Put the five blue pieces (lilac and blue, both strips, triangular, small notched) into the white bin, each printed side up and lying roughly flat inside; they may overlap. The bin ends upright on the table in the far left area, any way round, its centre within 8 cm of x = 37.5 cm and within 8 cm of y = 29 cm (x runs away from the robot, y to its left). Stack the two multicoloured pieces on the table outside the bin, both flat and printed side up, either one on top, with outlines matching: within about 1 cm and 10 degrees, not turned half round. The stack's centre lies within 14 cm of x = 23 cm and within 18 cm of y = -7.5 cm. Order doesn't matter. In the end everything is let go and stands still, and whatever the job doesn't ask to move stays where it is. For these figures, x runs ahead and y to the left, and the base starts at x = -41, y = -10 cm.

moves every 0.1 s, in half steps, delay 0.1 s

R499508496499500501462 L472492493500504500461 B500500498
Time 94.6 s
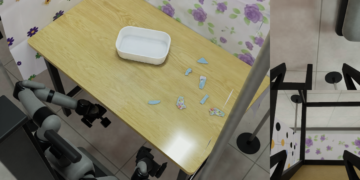C557 R526849391554562557428501569089e491864298 L444915469497600502436499423089e369825462

R495518491497500503462 L449482484500506497461
R491528484493498504476 L414474475501510499475
R489538478488498505500e487526503 L399466477501516499495
R484544476490498506500e484530503 L385460476501520499500
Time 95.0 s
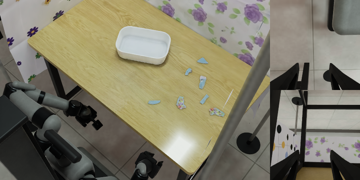C557 R525852389554564555427503568049e489865297 L432912464497600500430498429048e360816452

R483544475488498505500 L382454482503520497500
R482542471488498505500 L394426489504520496500
R482546471487498506500 L405404499504522496500
R483540475490498506500 L429390507504518496500
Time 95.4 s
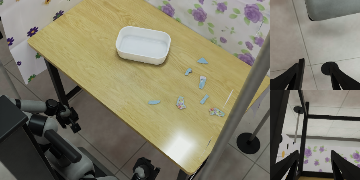C557 R522862383550571549425507566050e484869297 L407900458499600498417498444050e345802419

R484532479491498505500 L445386514504514499500e468522371
R490522485494500505500 L468398518504512499500e474536416
R492516488 L479414516504508496500
R495508494e496510501 L491452508
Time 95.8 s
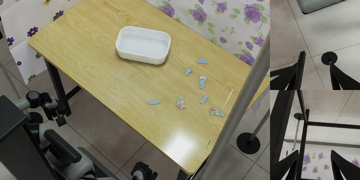C557 R520866381548574547425508565050e481870296 L399883459499600499413498452050e340803398

R496504496 L497482505
hold
L504498499
L504498499
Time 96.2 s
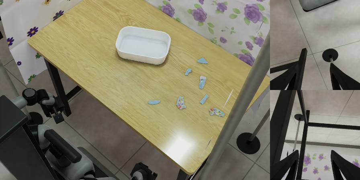C557 R519866380548574546425508566050e480871296 L398878460499600501412500452050e339804395

L504498499
L504498499
hold
hold
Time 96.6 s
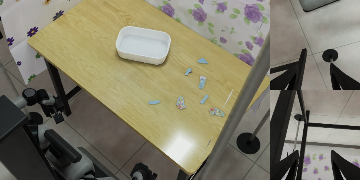C557 R519866380548574546425508566050e480870296 L398878460500600500412500452050e340803395

hold
R500488500e503484500 L500484500e500486503
R500474500e503470500 L500472500e500472503
R501462501e501462501 L497466500e497464503
R498466504e495462507 L497470497e493460507
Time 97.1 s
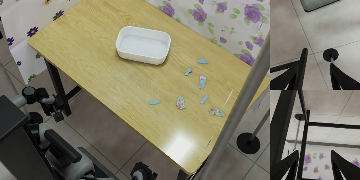C557 R519863380548574546425508566050e481868295 L398875460500600501412500452050e340801394

R497460503e494458508 L499460499e492452509
R501452501e495454507 L497452505e494450508
R501454501e494456508 L499458501e491452508
R501456501e493454507 L500458497e490452509
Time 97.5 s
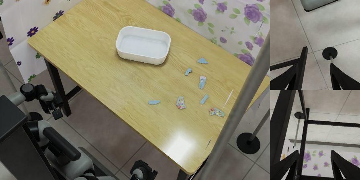C557 R519857380547575547424506565050e481861295 L399868459500600499412500452050e341794394

R503452500e493452507 L497452505e491450508
R503456500e493456507 L497458503e490452509
R501456501e491456508 L499458499e491450511
R500452500e493454507 L498452504e492448509
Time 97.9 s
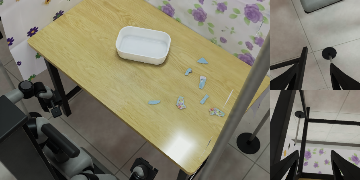C557 R519850380548575546425508566050e481854295 L398861460500600500412500452050e341787394

R499456501e492458509 L499458501e490452509
R497456503e490456509 L500460497e488450511
R501452501e493452507 L498452504e490450509
R503450500e495452507 L495452507e493450507
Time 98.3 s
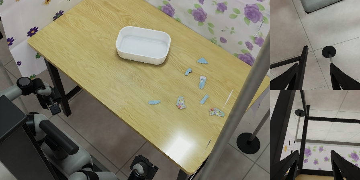C557 R519842380548575546425507565050e481847295 L399854460500600500412500452050e340780394

R501456501e494456508 L497458503e491452508
R499456501e491456508 L499458499e491450511
R501452501e493454507 L498452504e492450509
R500456503e494456508 L499456501e490452509
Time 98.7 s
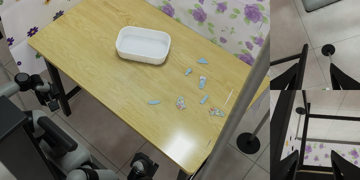C557 R519835380548574546425508566050e481840295 L398846460500600501412500452050e341773394

R497458503e491456508 L500458497e491450511
R501452501e493454507 L498452504e491448511
R501454501e492456509 L499458501e489452512
R500456503e491454508 L499458499e489450512
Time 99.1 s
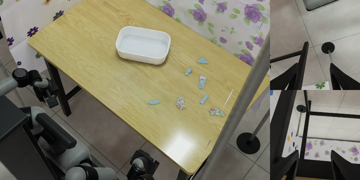C557 R519829380547575546425507565050e481833295 L399840459500600499412500452050e341766394

R500452500e491454508 L497452505e491448511
R501452499e494454505 L497452505e492450509
R499454501e494456508 L497458503e491452511
R500456503e494454508 L501458499e491450511
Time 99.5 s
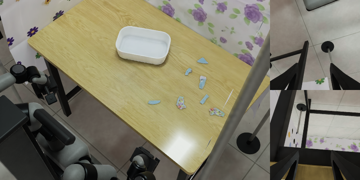C557 R519822380547575547425507566050e481826295 L398833459500600499412500452050e341759394

R501454501e495452507 L500452506e491450511
R501456501e493456507 L499458501e491452511
R499456501e491456508 L499460499e490450509
R499452501e494454508 L497452505e491450511
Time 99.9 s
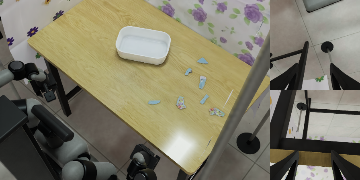C557 R519815380548575546425508566050e481819295 L398826460500600500412500452050e341752394

R500454503e492456509 L497458503e490452509
R500456503e491454508 L499458499e488450511
R500452500e491454508 L498452504e491448511
R501452499e494454505 L498452504e492450509
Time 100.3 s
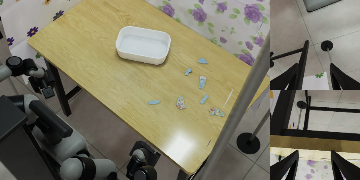C557 R519808380548575546425507566050e481812295 L398819460500600500412500452050e340745394

R500456503e494456508 L499458501e492452509
R501456501e494454508 L499458499e491450511
R501452501e494452505 L500452506e492450509
R501454501e493456507 L497458503e491452511
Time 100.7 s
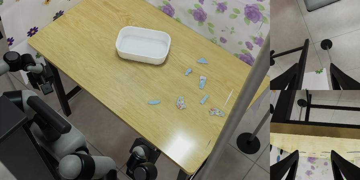C557 R519801380548574546425508566050e481805295 L398812460500600500412500452050e341739394

R497456503e491456508 L499458499e490450509
R499452501e493454507 L500452506e491450511
R500456503e491456508 L499458501e489452512
R500456503e490456509 L500458497e488450511
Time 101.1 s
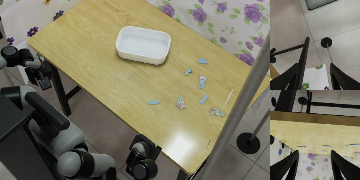C557 R519794380548575546425508566050e482798295 L398806460500600500412500452050e341732394

R501452501e491454508 L498452504e491448511
R500452500e493454507 L497452505e492450509
R500456500e493458507 L497458503e491452511
R499456501e491456508 L500458500e491450511
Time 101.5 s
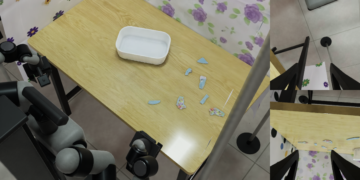C557 R519787380547575546425507566050e481791295 L399798459500600499412500452050e341724394

R500450503e495452507 L497452505e492450509
R500456503e494456508 L497458503e490452509
R498458504e491456508 L499460499e490450509
R500452500e493454507 L498452504e491450511
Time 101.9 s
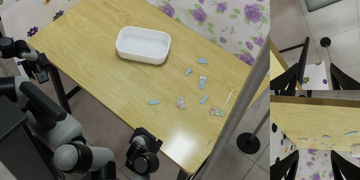C557 R519780380548575546425508565050e481784295 L398791460500600500412500452050e341717394

R500456500e491456508 L499458501e490452509
R499456501e490456509 L501458499e488450511
R500452503e494454508 L498452504e491448511
R501450501e495452507 L497452505e494450508
